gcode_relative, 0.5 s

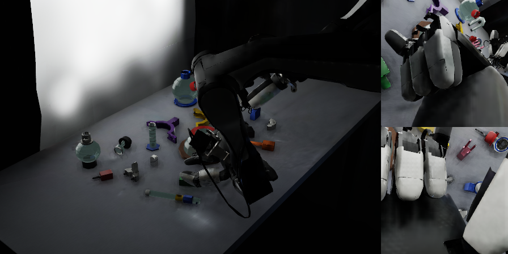R 485 -97 150, 91 -36 -20, -7 -61 79, 62, tips 42 117 70, 45 30 77, 27 74 5, 40 74 -9, 51 73 -27. L 384 212 53, 53 26 -81, 52 -85 6, 34, tips 35 -103 70, 35 -43 72, 12 -75 5, 24 -76 -10, 38 -77 -26. Camera -248 942 737, 56 -66 -51, -76 -65 0

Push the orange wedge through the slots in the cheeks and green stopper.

T1 G91 G1 X0.0 Y0.0 Z0.0 A0.0 B0.0 C0.0 S59.6
T2 G91 G1 X1.8 Y1.6 Z2.2 A-1.4 B1.2 C-0.1 S40.5
